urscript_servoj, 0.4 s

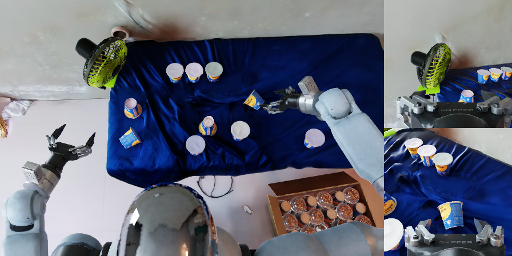R joints 17 18 -57 88 62 -30 -31, 584 -312 110, 48 46 -75, 69 -73 -1, 82. L joints 96 -62 -71 -134 -40 34 23, 415 328 209, 91 -26 -31, -27 -96 2, 104. Camera -3 -31 1159, 41 0 -91, 1 -100 0
servoj([0.2983, 0.3122, -1.0015, 1.5312, 1.0798, -0.5301, -0.5386]) # right
rq_move(54) # right
servoj([1.6732, -1.0816, -1.2318, -2.3329, -0.7050, 0.5995, 0.4028]) # left
rq_move(0) # left

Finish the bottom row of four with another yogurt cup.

servoj([0.3072, 0.1787, -1.0375, 1.6177, 1.1049, -0.4974, -0.5162]) # right
rq_move(53) # right
